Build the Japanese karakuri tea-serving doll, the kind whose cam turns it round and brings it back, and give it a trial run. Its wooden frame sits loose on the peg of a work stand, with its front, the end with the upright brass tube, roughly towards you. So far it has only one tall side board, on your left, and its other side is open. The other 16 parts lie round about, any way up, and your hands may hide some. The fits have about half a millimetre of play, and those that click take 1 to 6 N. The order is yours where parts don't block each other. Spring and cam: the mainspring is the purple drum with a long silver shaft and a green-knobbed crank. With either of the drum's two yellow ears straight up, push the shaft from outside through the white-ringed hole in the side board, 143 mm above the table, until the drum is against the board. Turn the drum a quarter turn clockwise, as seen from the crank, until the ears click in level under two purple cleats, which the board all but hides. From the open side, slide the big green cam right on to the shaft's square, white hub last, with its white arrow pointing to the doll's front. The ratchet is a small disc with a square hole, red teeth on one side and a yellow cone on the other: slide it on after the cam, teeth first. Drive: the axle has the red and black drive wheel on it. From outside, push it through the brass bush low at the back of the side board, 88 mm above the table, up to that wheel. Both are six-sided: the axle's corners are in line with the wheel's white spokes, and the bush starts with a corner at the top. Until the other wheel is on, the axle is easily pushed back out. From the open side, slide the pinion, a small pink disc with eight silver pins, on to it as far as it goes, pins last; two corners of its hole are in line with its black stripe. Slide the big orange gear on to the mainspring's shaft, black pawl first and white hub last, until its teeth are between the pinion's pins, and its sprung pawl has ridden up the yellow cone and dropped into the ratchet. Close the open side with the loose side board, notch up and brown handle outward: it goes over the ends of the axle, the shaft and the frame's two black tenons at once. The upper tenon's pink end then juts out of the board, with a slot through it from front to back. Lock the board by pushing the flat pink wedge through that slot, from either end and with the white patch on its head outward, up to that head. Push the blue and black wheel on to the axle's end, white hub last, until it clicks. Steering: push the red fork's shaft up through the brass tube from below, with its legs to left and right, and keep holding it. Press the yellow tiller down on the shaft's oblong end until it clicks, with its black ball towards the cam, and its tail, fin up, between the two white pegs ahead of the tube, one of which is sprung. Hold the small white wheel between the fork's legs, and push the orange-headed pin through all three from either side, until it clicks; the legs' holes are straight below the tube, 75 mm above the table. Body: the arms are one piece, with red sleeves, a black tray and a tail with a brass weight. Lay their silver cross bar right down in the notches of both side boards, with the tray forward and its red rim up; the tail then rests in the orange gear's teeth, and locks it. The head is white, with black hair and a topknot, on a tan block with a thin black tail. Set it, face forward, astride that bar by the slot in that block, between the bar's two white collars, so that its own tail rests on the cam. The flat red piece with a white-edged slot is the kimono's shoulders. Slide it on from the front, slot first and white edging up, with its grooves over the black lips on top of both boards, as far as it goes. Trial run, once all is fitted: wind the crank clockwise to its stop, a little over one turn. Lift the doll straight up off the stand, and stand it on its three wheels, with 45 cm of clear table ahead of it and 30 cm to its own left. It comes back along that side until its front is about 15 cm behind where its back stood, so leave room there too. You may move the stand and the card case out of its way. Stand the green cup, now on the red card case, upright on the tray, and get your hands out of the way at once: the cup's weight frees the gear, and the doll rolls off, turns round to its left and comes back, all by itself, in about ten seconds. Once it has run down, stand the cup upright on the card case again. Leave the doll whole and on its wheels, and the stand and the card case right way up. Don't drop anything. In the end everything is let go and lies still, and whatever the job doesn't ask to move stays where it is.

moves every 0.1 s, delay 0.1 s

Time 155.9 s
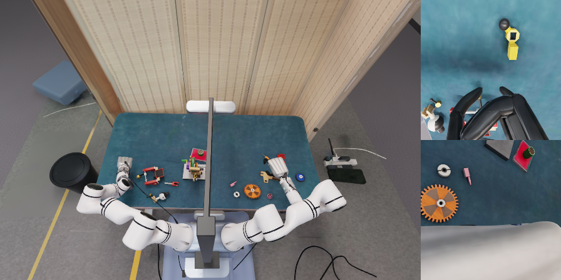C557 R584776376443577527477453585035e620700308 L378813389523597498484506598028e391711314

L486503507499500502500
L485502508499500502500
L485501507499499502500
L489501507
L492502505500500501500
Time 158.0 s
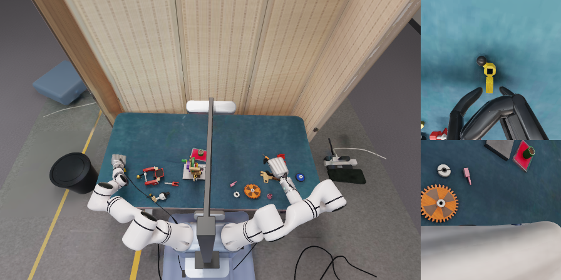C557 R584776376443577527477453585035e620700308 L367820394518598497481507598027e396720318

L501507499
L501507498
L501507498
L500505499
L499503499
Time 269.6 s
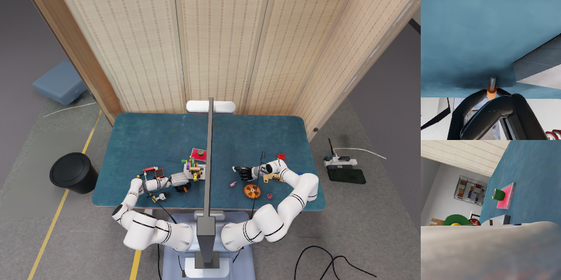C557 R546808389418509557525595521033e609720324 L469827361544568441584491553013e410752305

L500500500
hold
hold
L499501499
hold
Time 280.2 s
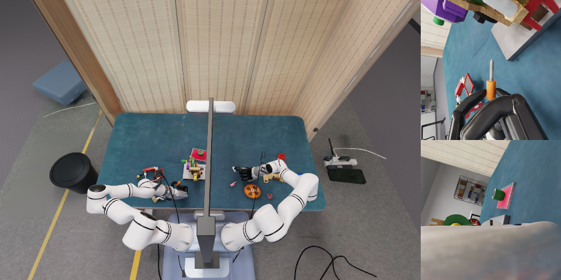C557 R546808389418509557525595521033e609720324 L459811365464558573550578462013e393717315

L500498509496514501491
L502499507495515501491
L504499505495516501491
L505499505496517501491
L505500506496518501491
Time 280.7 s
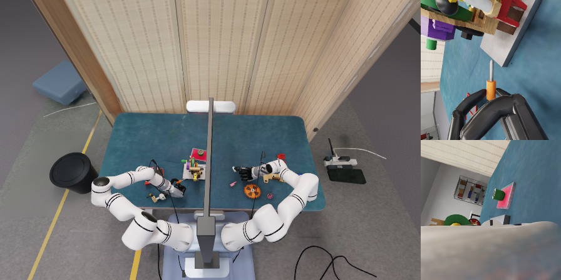C557 R546808389418509557525595521033e609720324 L460811368488562577531576443013e398714322

L505500506496517502491
L505499506496517502491
L506499506496518501491
L505500506496518501491
L506500505496518502491
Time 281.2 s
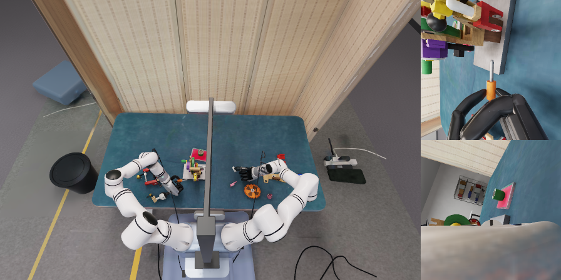C557 R546808389418509557525595521033e609720324 L461811371514568572504572431013e407717332

L504500504498509501491
L503501502
hold
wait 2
R505495495492500497490
R509491489485500493490
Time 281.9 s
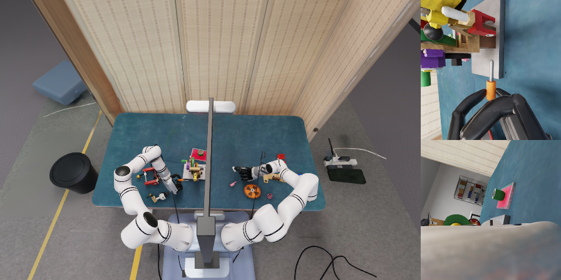C557 R546808388418511557525595519033e608719325 L462811371519570569498570429013e414718336

R512487489484501491490
R512488487483501491490
R512489487483500491490
R512489488483501492490
R513489487483501491490
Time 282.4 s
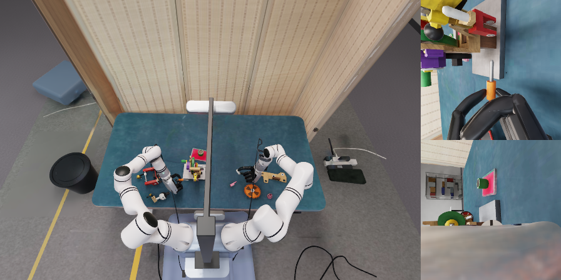C557 R552802381423541549540591488033e600710335 L462811372519570569498571429013e414718336

R512490486482501491490
R510491487483502491490
R510492487484503491490
R507497488487505491490
R504502490489508490490
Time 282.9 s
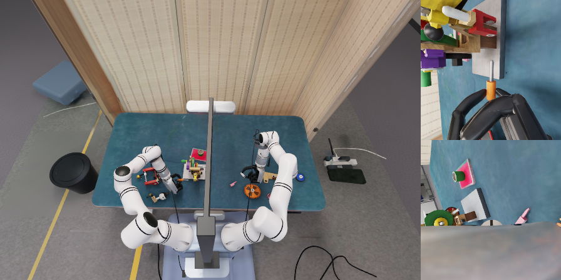C557 R556797375432563537552577464033e587709343 L462811372519570569498571429013e414718336

R500509490492509488490
R498513492495511487490
R495515491497511488490
R494517491498512488490
R493518491498511488490
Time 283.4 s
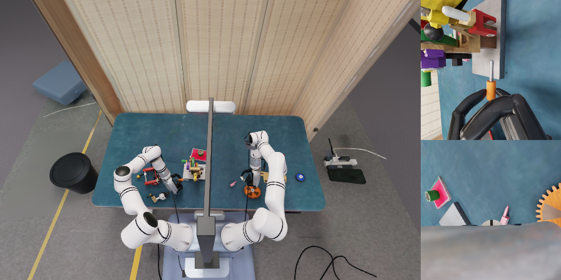C557 R556803371457580542557560444033e577712346 L462811372519570569498571429013e414718336

R493517492498511487490
R490516493498512489490
R487515494498511492490
R478513496499509498490
R470511498500508503490
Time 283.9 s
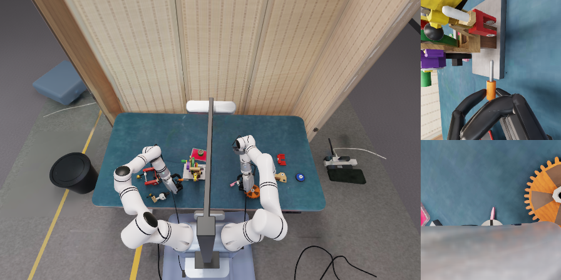C557 R549812367482587546552548429033e567718347 L462811372519570569498571429013e414718336

R465507501502506508490
R463505502502504510490
R465503502502503510490
R465503502502503511490
R464503502502502512490
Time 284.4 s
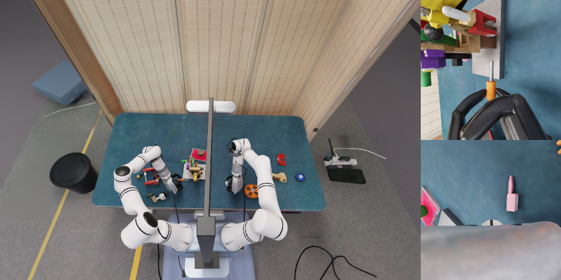C557 R533815368474583550539556427033e565721346 L462811372519570569498571429013e414718336

R463503501502502512490
R477502501501502507490
R477502501502502507490
R469503502502502510490
R462503501502502512490
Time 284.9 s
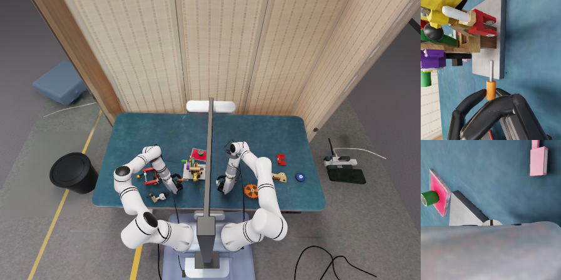C557 R518816369462575554526565428033e566724345 L462811372519570569498571429013e414718336

R477502502501502507490
R478501502502502507490
R470502503502503510490
R465503501502502511490
R478502501501502507490
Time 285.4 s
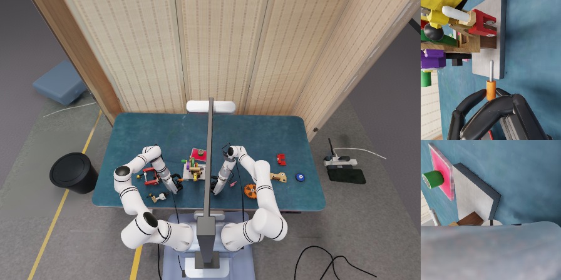C557 R501817370451565558511571430033e563730343 L462811372519570569498571429013e414718336

R482501502501502506490
R482501503501502506490
R482502501501502506490
R486501502501501504490
R489501501501501503490
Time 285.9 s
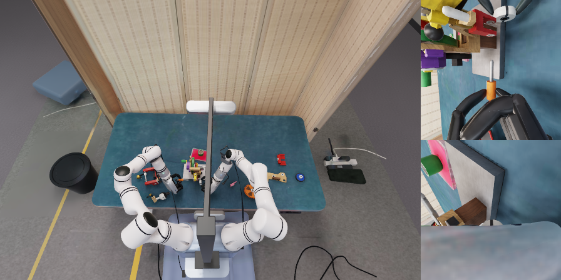C557 R493818371447559561503573431033e561733342 L462811372519570569498571429013e414718336

R491500501501501503490
R492501500500501503490
R492501500500501503490
R492500501
R492500501500501503490
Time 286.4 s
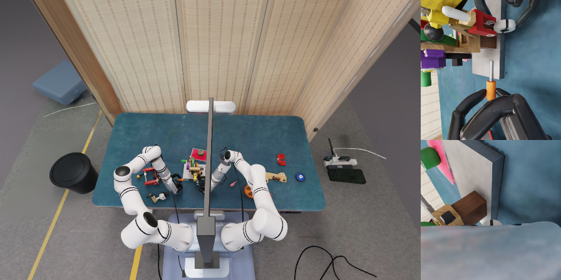C557 R489818371445556562499573432033e559735341 L462811372519570569498571429013e414718336

R495500500
hold
hold
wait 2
R499499501499501500490 L503500500
R499498502498502501490 L506500500
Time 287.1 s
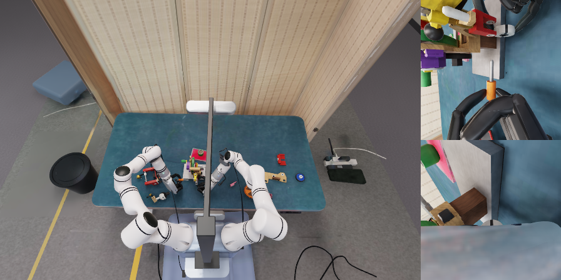C557 R487818372445555562496573432033e557735341 L463811372519570569498571429013e414718336

R500498501498502501490 L506500500500499499491
R501497501 L507499501
R500496500498500500490 L507499501
R500496500 L507499500
R500496500 L507499501500499499491
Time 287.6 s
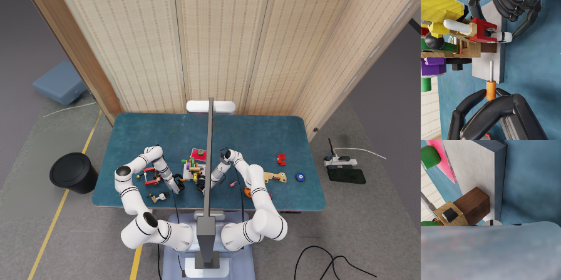C557 R487817372445556562495571430033e556735341 L465811372519570569499571429013e414719336

R501495500 L508500501
R501496500499500500490 L507500501
R501496500 L507499500500500499491
R500494500498500500490 L507499501500499499491
R500494500 L507499501
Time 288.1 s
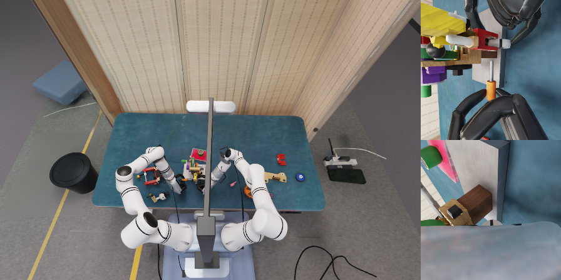C557 R487814372445557560495570429033e557734341 L468811372518570569501570429013e415719336

R500494500 L504499500
R500493499498500500490 L502499500
R500495500
R500495500
R500494499499500500490
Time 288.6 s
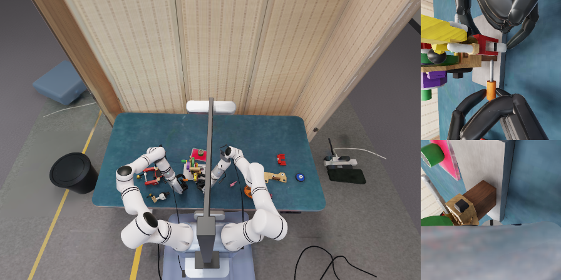C557 R487812371445559559494568427033e557732342 L469811372519569569502571429013e415719337

R500495499
R500497499
hold
hold
hold
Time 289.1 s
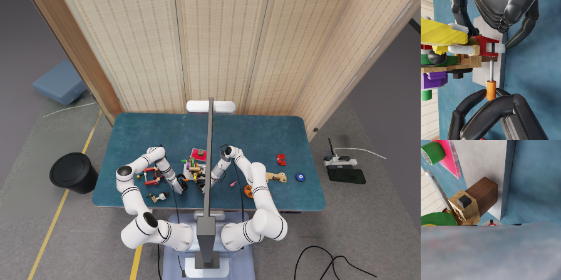C557 R487810371445559559494568427033e558732342 L470811372519569569502571429013e415719337

hold
L502499501
L503499501501501499491
L504499500
L504501499
L504501498
L505501499
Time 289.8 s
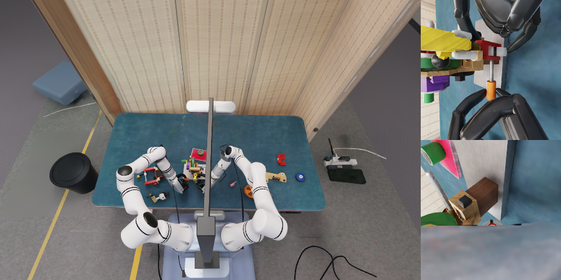C557 R487810371445559559494568427033e558732342 L471810372519569570502571430013e416719337

L506500499
L508500498
L510500498
L513500498
L513499498
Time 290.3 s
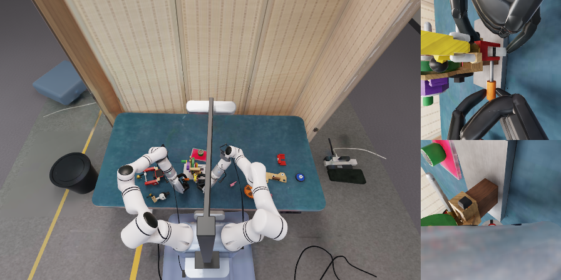C557 R488810371445559559494568427033e558732342 L471811373518569570501571430013e416719337

L500500500500500500491
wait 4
L499500500
L496500500
L496500499
L497500499
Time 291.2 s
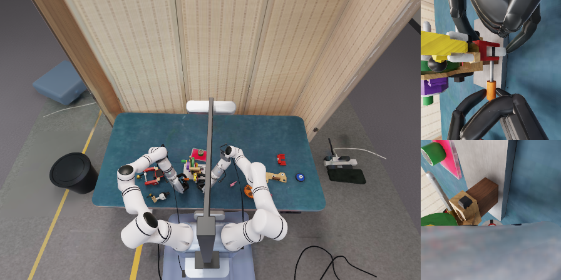C557 R487810371445559559494568427033e558732342 L471811373518569570501571430013e416719337

L498501499
L498501499
L498501499
L498501500
hold
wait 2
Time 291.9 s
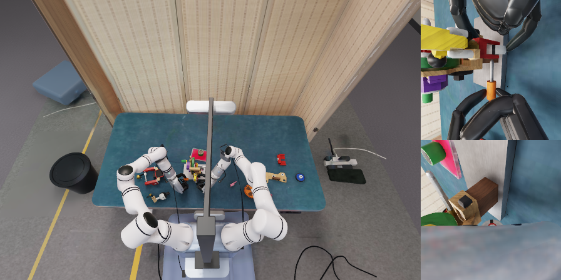C557 R487810371445559559494568427033e558732342 L470811373518569570501571430013e416719337

hold
L499498499
L499496497499500499491
L500497498
L502498499
L503498500
L504498501
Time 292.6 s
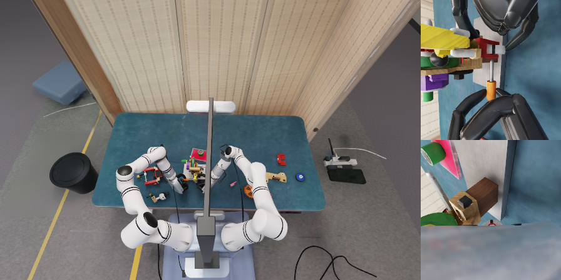C557 R487810371445559559494568427033e558732342 L470810371518570569501570429013e416719337

L504499501
L503500501
L502501500
L502501501
L502501501
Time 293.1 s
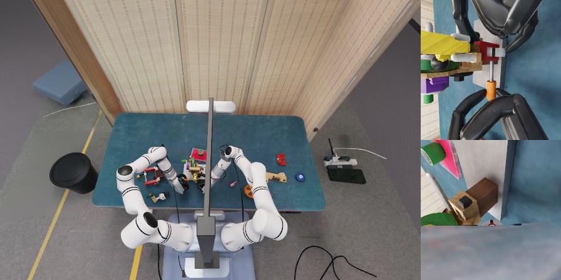C557 R487810371445559559494568427033e558732342 L471810372518570569502570429013e416719337

L502501500
L502501500
L503500500
L504500500
L505499500
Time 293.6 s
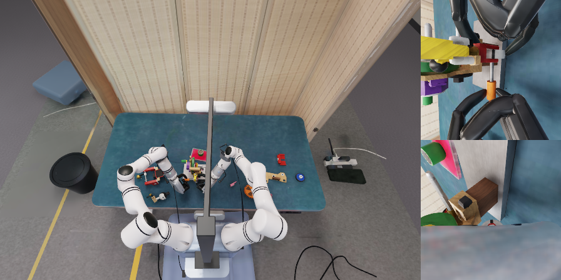C557 R487810371445559559494568427033e558732342 L472811372518570569502570429013e416719337

L506499500
L508499500
L507499500
L509499500
L510499500
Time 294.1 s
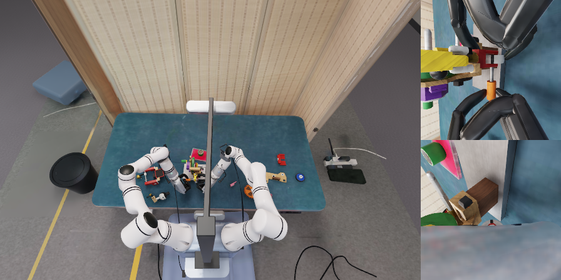C557 R487810371445559559494568427033e558732342 L474811372518570569501570429013e417719338

L509499500
L508499500
L509499500
L509499500
L509499500
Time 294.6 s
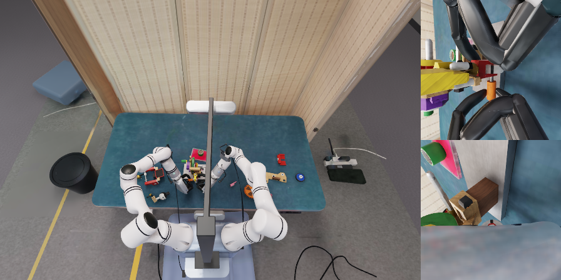C557 R487810371445559559494568427033e558732342 L477811372518570569501570429013e419719339

L509499500
L508499500
L506499500
L504499500
L504499500
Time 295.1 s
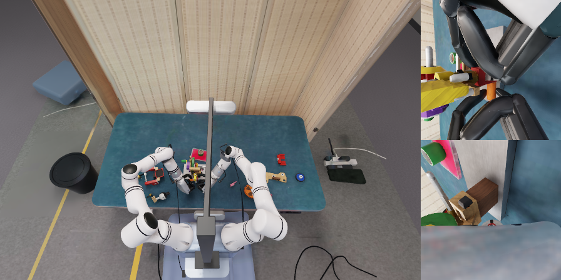C557 R487810371445559559494568427033e558732342 L479811371518570569501570429013e420720339

L504498500
L503498500
L503499500
L503499500
L503499500
R501500500500500500514 L501499500500500499516
R501499500500500500512 L500499500500500499516
R501499500500500500516 L499499499500499499512
R502500501500500499510 L494501499
R507499500500500499506 L493501500500499501510
R511498499 L495501500500500501509
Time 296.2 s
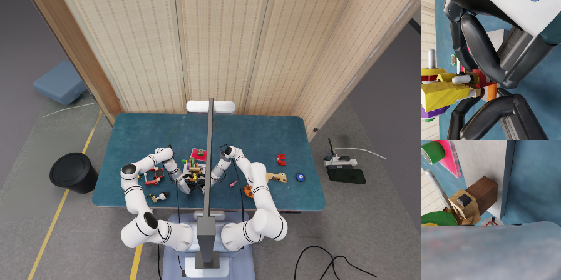C557 R487810371444559558494567426040e559732342 L480810371519569570502571429021e419719339

R516498498 L495498496500500501506
R517497497 L494495493
R519496496 L493492492
R518496496 L493492492
R515497497 L493493493
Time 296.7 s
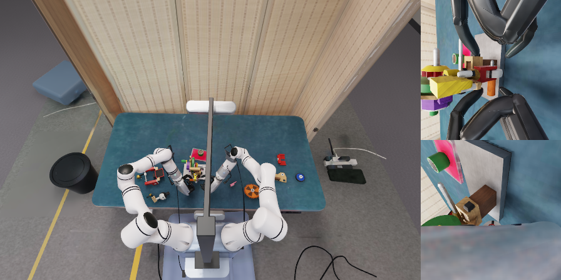C557 R495808368445560558494567426040e569732342 L479807368519569569502570429026e416717338

R509499499 L494497497
R504500501 L494497498
R502501501 L494496496
R502501501 L494496495
R502501501 L495496496
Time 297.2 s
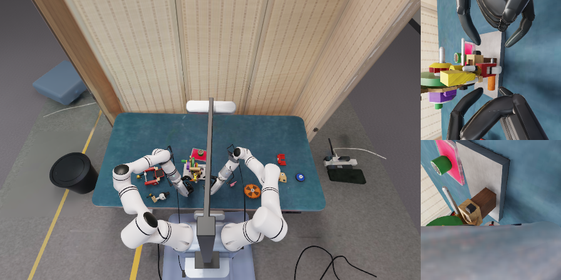C557 R498807368444559558495567426040e573732341 L478804365519569569502570429026e413715336

R503501502 L495496496
R502501502 L494496496
L494497497
L495499499
L496501501
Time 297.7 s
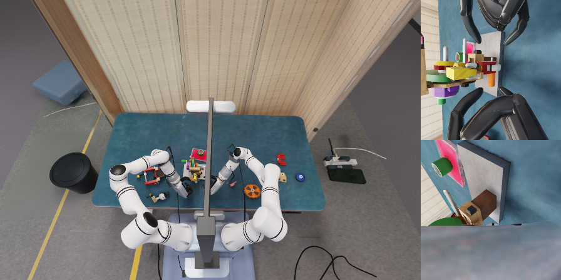C557 R498807368445560559495568426040e573732341 L478802363519569570502571429026e411713335

L496502501
L496502501
L496501501
L497501501
L498501500
hold
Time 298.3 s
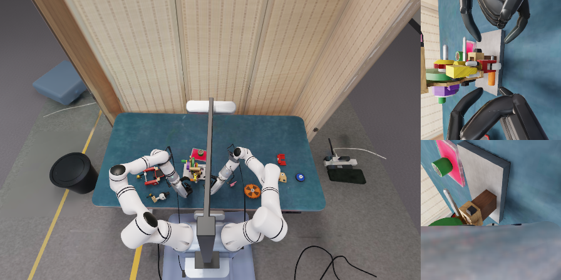C557 R498807368445560559495568426040e573732341 L477802363518569570502571429026e411713335

hold
hold
R514499496499497496500 L486494501502503503500
R528498492498494492500 L472488502504507505500
R535498491498493490500 L465486504505508506500
R519498494499496494500 L479491503503504504500
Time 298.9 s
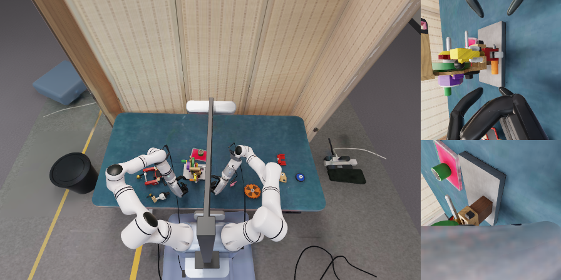C557 R506807366446565554504566425040e575729342 L470800364520568571494573432026e408709334

R520498494499496494500 L480491503503505504500
R528498492498493492500 L473488503504508505500
R535498491498492489500 L465486504505508507500
R520498495499496494500 L480491502503504504500
R520498495499496494500 L480491502503504504500
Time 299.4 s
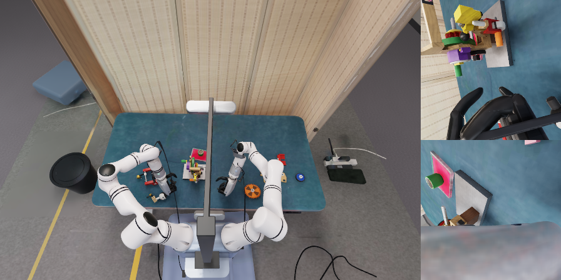C557 R519806362451574547521562425040e576724343 L456794365522564573480576439026e404701330

R528498492498494492500 L473487503504507505500
R535498491498492490500 L465485504505508507500
R534498491498492490500 L466485504505508506500
R534498491498493490500 L467486503505508506500
R534498491498493490500 L466486504505508507500
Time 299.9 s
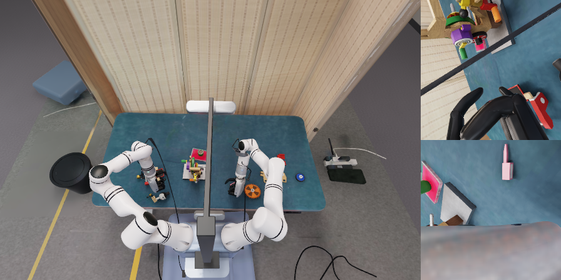C557 R536805358459583538540554426040e577721344 L440787367527561575464578450026e400695325

R533498491499492490500 L466485504505508506500
R533498492499492490500 L466485504505507506500e491491485
R533499492498492490500 L466485503505507507500
R520500496499495494500 L481492501503504504500
R518500497500495494500 L480491502503504504500
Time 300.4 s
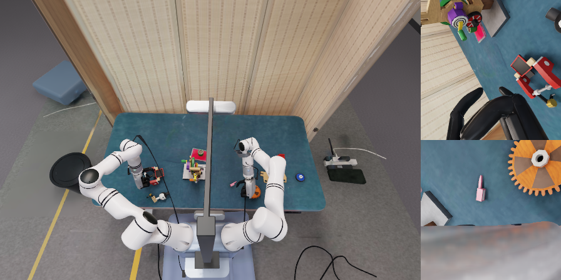C557 R550805354468589532556545431040e579719344 L426781368531558575450578461026e397689320

R525501497499493492500 L474488503504508505500
R530501496499492491500 L465485505505508506500
R518501498500496494500 L479491503503504504500
R521501498500494494500 L492496503
R530503499500491491500
